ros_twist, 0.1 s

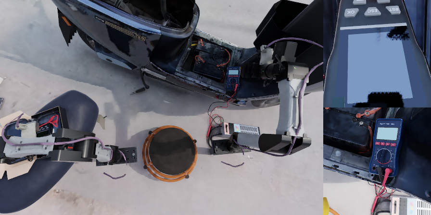R 303 -363 253, 51 -5 -86, -8 -100 1, 84. L 78 615 107, 32 6 -95, 21 -98 1, 76. Camera -84 137 953, 32 -8 -94, -9 -99 6

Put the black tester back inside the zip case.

right_twist: {linear: {x: 0.000, y: 0.000, z: 0.000}, angular: {x: 0.00, y: 0.00, z: 0.00}}
right_gripper: {position: 0.085}
left_twist: {linear: {x: 0.000, y: 0.000, z: 0.000}, angular: {x: 0.00, y: 0.00, z: 0.00}}
left_gripper: {position: 0.056}
